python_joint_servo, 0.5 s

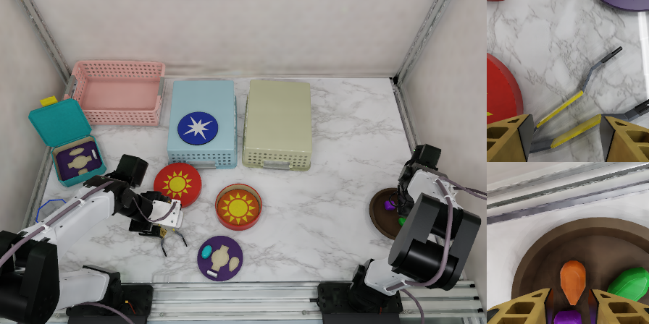R joints -26 83 43 -32 15 70, 234 -478 53, 13 -37 -92, -97 15 -20, 27. L joints -14 72 36 -43 22 84, 190 184 59, 6 -42 -91, -97 18 -15, 48. Camera -170 -2 969, 51 -2 -86, -1 -100 1
right.servo_j([-0.459, 1.451, 0.747, -0.561, 0.262, 1.228])
right.gripper.move(0.027)
left.servo_j([-0.247, 1.258, 0.624, -0.745, 0.381, 1.466])
left.gripper.move(0.048)

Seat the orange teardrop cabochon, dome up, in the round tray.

right.servo_j([-0.458, 1.451, 0.747, -0.552, 0.278, 1.233])
left.servo_j([0.176, 1.562, 0.985, -0.897, 0.404, 1.645])
left.gripper.move(0.042)
